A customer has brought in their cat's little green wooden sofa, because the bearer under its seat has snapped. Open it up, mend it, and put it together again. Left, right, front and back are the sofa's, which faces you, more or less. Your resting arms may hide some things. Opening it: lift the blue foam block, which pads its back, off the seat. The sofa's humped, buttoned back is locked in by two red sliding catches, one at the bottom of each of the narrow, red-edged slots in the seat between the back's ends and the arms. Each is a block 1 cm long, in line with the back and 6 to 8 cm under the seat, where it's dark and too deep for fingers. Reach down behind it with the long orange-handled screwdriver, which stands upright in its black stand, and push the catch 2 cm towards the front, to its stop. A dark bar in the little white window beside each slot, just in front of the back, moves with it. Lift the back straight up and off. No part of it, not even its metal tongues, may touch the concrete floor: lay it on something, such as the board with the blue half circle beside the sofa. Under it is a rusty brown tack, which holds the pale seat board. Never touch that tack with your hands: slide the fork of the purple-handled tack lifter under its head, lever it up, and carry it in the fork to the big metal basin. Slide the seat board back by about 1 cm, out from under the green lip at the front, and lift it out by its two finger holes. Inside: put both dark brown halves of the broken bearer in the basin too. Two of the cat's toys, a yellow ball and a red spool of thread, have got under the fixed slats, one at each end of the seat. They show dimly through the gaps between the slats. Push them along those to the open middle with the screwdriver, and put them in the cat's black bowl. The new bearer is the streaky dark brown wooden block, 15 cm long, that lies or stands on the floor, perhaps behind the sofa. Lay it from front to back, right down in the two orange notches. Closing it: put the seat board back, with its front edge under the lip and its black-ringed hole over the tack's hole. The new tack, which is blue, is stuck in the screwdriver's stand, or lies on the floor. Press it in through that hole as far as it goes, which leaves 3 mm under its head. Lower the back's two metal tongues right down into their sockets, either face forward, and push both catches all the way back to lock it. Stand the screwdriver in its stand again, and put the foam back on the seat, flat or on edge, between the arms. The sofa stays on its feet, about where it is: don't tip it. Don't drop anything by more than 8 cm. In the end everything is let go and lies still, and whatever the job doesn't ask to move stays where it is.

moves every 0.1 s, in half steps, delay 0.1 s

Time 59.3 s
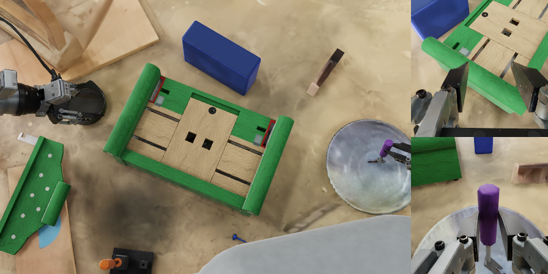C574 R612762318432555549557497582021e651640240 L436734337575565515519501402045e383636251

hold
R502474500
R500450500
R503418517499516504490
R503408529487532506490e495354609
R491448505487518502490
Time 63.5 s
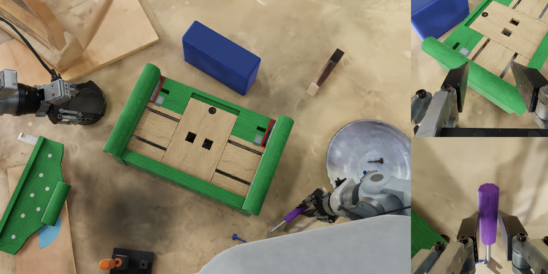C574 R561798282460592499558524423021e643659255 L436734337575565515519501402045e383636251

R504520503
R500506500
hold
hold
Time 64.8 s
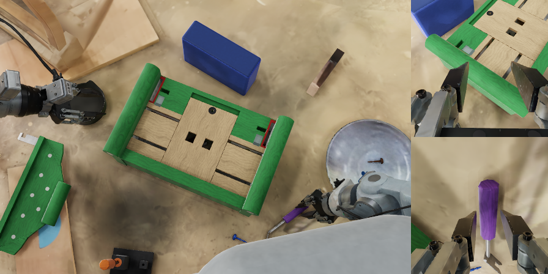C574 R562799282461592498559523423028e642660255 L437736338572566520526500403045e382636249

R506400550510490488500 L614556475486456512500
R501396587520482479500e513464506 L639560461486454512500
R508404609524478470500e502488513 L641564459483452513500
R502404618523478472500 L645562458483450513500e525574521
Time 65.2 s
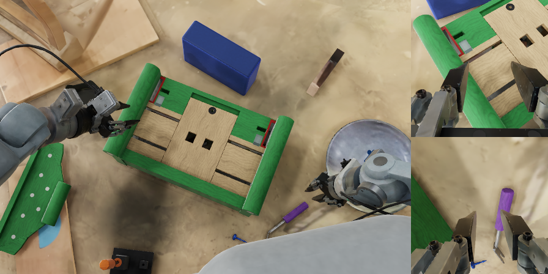C574 R566781294476597503570520431028e645651257 L455749336553576537560497420045e382638245

R504406620524476470500 L648560463485450514500e546602540
R506410619524476468500 L640558463484454511500
R502408616524476470500 L629556468486456512500
R508414609523478472500 L593540477490468508500
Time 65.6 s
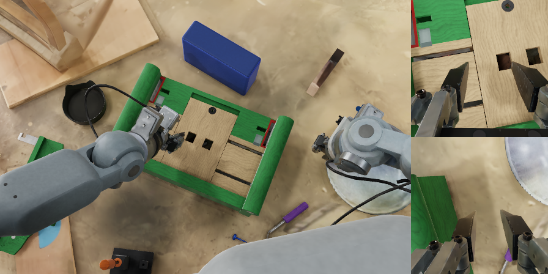C574 R569763318499599517585510448028e643653264 L480762331527585544586499449045e391656253

R507420603521480473500 L566530481493480503500
R504444574514484480500 L523514498497488504500
R501460553510490488500 L510506500
R504484523505496493500 L497502504e500488514
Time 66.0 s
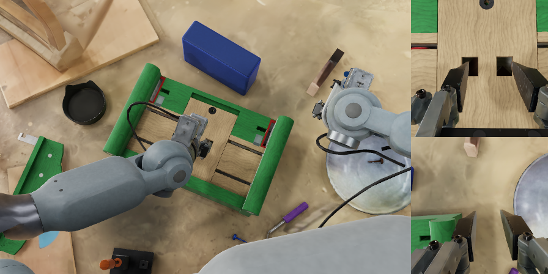C574 R571748336512595530592501460028e639655271 L492767328519588544592500461045e401668258

R501496508 Le500488512
hold
hold
hold
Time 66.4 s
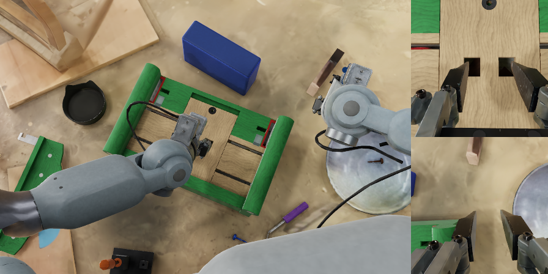C574 R571747338514594532592500461028e638655272 L491767328518588544592500461045e401667260

hold
hold
hold
hold
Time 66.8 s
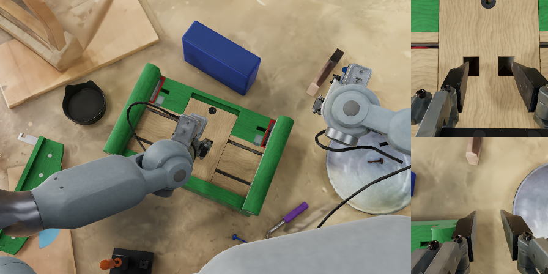C574 R571747338514594532592500461028e638655272 L492767328518588544592500461045e402667260

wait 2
L502516500
L502534498
L499550494
L497556493
L497546495
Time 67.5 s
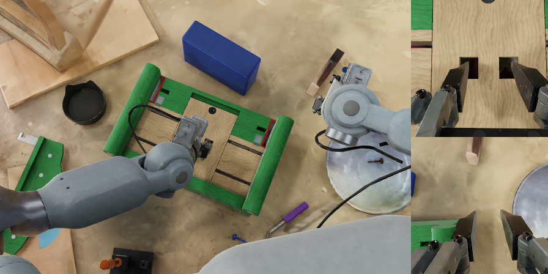C574 R571747338514594532592500461028e638655272 L492773329518588544592500461045e403669260

L497536495
L498520498
L499508496
hold
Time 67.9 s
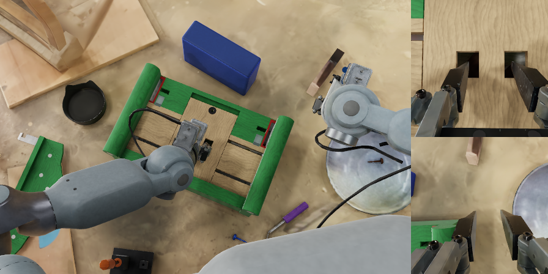C574 R571747338514594532592500461028e638655272 L492779328518588544592500461045e405671260

hold
hold
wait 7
L500500500500500498468
L500500500500500498468
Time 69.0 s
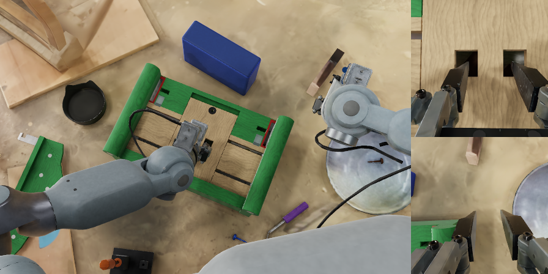C574 R571747338514594532592500461028e638655272 L492779328518588544592500461041e405671260

L498502500500500500478
L500500500500500500489
L500500500500500500489
L500500500500500500489
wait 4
L503500507
L506500513
L507500517
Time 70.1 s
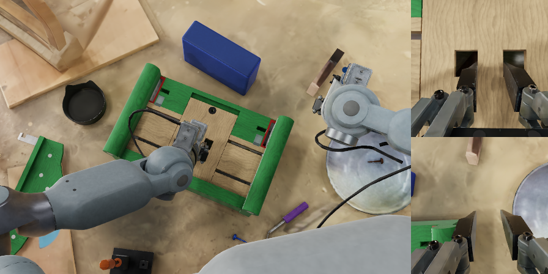C574 R571747338514594532592500461028e638655272 L492779328519588544592500461026e405671260

L505500517
L502490513
L501480506
L501454506
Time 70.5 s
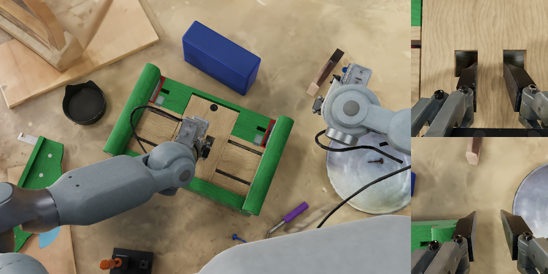C574 R571747338514594532592500461028e638655272 L493779330519588543592500461026e406671261

L501432506
L484410501502494498490
L469400493502486498490
L430418480502470498490
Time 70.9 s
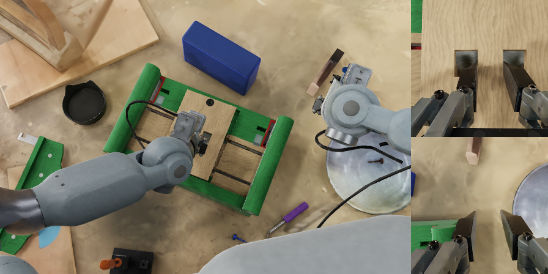C574 R571747338514594532592500461028e638655272 L489766329516588544594500465026e401666259

L402440469502458498490
L380468457500450498490
L384480456500450498490
L380490457500450498490
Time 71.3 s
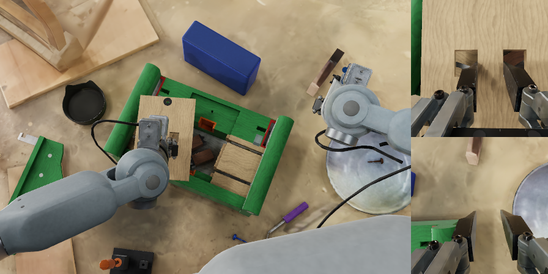C574 R571747338514594532592500461028e638655272 L467756323501588547600500497026e390660246

L377492459500450498490
L373496458500448500490
L375496458502448500490e477478431
L375498458502450500490e481476432
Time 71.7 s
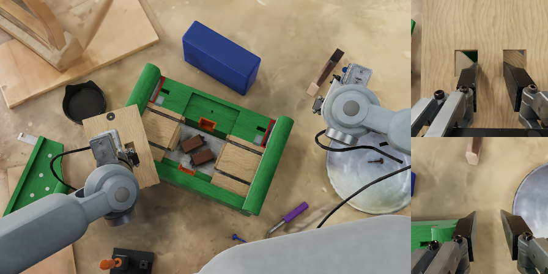C574 R571747338514594532592500461028e638655272 L440755314484588545594500535026e384654232

L374500456500448500490
L371502460500448500490
L366504463502448500490
L366520463502450500490
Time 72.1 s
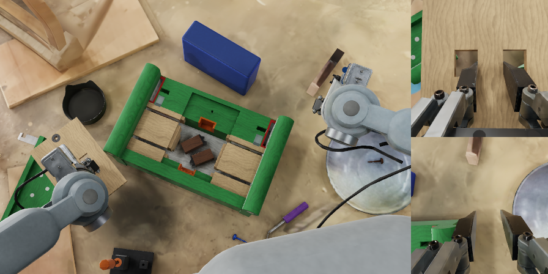C574 R571747338514594532592500461028e638655272 L414755304469588535574499567026e380649221

L368534463500450502490
L380562465500454502490
L391582471502460502490e510532492
L412598471500468502490e516550499
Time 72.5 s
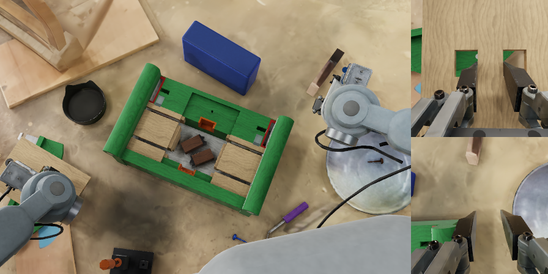C574 R571747338514594532592500461028e638655272 L390765297459588523547498588026e380647217

L427602477500472502490
L455588488500484502490
L476574496500494502490
L490554498
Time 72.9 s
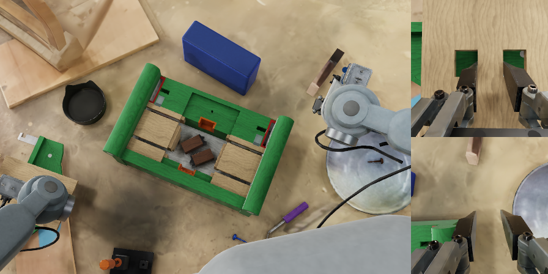C574 R571747338514594532592500461028e638655272 L379784293456588517533499594026e383657219

L492540497
L494520501
L498506502
hold
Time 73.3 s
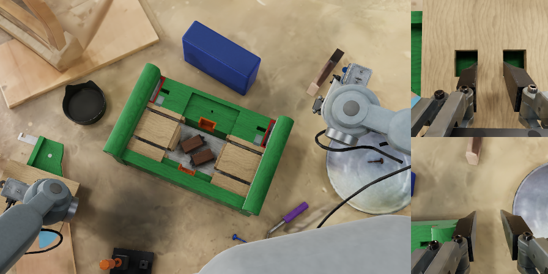C574 R571747338514594532592500461028e638655272 L378791293455588516533499595026e386661220

hold
R500500500500500500514 L500500502500500500519
R500500500500500500514 L500500502500500500519
R500500500500500500510 L500500502500500500514
